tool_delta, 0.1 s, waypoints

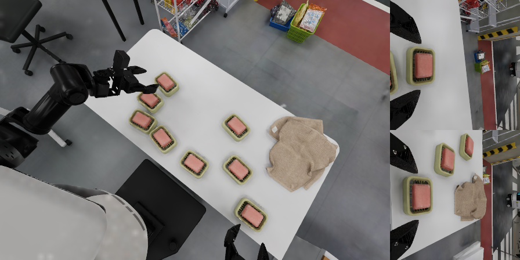R 200 717 -169, 49 62 62, 78 0 -62, 92. L -193 715 464, 60 61 52, 66 0 -75, 92. Camera 839, -1 96 29, 100 1 0

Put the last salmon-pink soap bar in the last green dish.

done
